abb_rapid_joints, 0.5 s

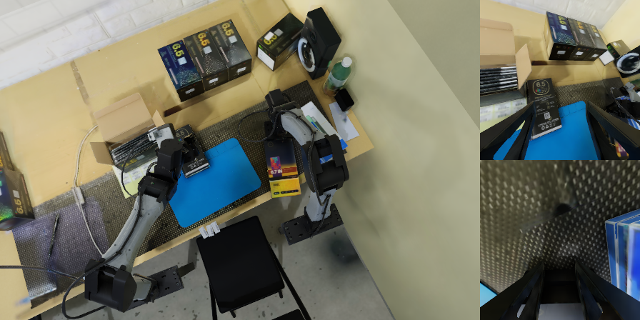R joints -1 110 70 -47 0 13, 348 -307 16, 5 0 -100, -24 -97 -2, 47. L joints -39 97 73 -17 -11 -34, 395 25 188, 70 -31 -64, -12 -94 33, 73. Camera 40 -47 1139, 23 -8 -97, -36 -93 -1
T_ROB_R: MoveAbsJ [-1.2,110.2,70.1,-47.3,-0.5,12.9], vmax, fine, tool0;
T_ROB_R: g_MoveTo 46.7;
T_ROB_L: MoveAbsJ [-38.8,96.6,73.2,-17.3,-11.4,-34.5], vmax, fine, tool0;
T_ROB_L: g_MoveTo 72.7;

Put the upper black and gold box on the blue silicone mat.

T_ROB_R: MoveAbsJ [-0.6,107.6,72.6,-50.8,0.9,14.6], vmax, fine, tool0;
T_ROB_R: g_MoveTo 46.3;
T_ROB_L: MoveAbsJ [-46.4,99.7,68.8,-3.9,-14.9,-43.0], vmax, fine, tool0;
T_ROB_L: g_MoveTo 72.6;
